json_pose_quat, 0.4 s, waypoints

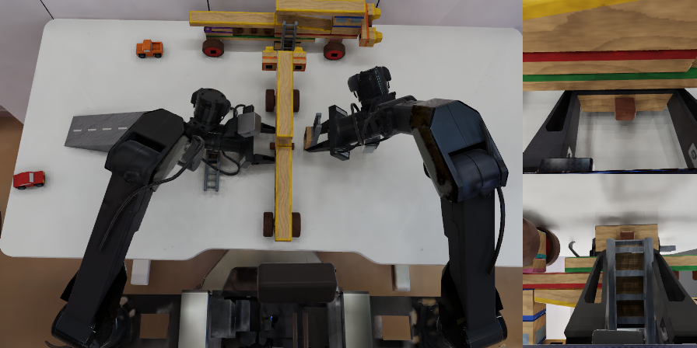R 378 -76 51, 1 73 -68, -100 1 -1, 31. L 377 -6 27, -1 -95 -32, -100 1 0, 63. Camera -1 33 954, 32 0 -95, 0 -100 0
{"right": {"position": [0.378, -0.076, 0.051], "rotation": [0.285, -0.646, 0.652, 0.278], "gripper": 0.031}, "left": {"position": [0.377, -0.006, 0.027], "rotation": [0.415, 0.573, -0.575, 0.410], "gripper": 0.063}}

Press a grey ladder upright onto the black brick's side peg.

{"right": {"position": [0.378, -0.067, 0.035], "rotation": [0.285, -0.646, 0.652, 0.279], "gripper": 0.000}, "left": {"gripper": 0.022}}
